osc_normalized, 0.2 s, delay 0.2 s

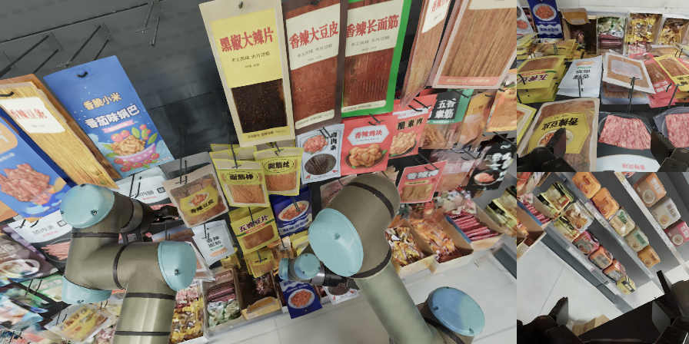R 208 -218 775, -30 -89 -35, -67 -6 74, 88. L 381 368 1233, 49 1 -87, -1 100 0, 88. Camera -123 92 1800, 71 -5 -70, -24 -96 -17

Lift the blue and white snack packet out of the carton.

[-0.072, 0.079, -0.220, -0.201, 0.416, 0.423, -1.00, 0.000, 0.000, 0.000, 0.000, 0.000, 0.000, -1.00]
